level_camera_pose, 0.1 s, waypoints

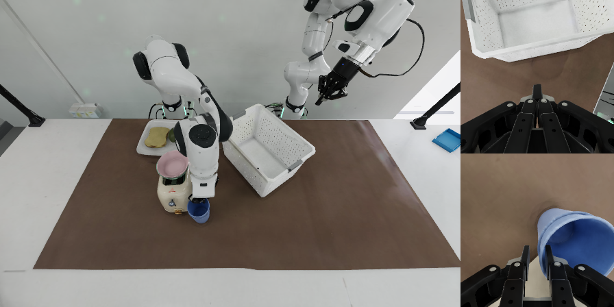R -94 690 283, -7 99 -8, -64 -10 -76, 22. L 352 469 589, -38 91 -17, -41 0 91, 1. Camera 790, 1 81 59, 100 -1 0
R477672321493599492436490424022 L588617397462591483459500591001

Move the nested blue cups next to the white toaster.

R476672320493600493435490424022 L588617397461591483459500591000
